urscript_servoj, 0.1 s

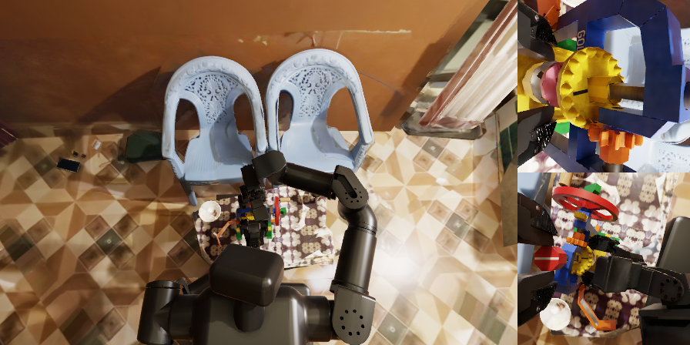R joints -97 -19 100 -88 7 -40 76, 398 16 333, -1 1 -100, -32 95 1, 32. L joints -4 17 -56 -100 41 10 64, 396 19 118, 80 8 -60, 12 -99 2, 59. Camera 35 -27 1405, 43 2 -90, 2 -100 -1
servoj([-1.6846, -0.3328, 1.7462, -1.5279, 0.1177, -0.6912, 1.3286]) # right
rq_move(156) # right
servoj([-0.0710, 0.3010, -0.9783, -1.7406, 0.7211, 0.1780, 1.1095]) # left
rq_move(73) # left

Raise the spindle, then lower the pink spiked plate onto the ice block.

rq_move(255) # right
servoj([-0.0798, 0.3044, -0.9956, -1.7325, 0.7327, 0.1633, 1.1185]) # left
rq_move(202) # left
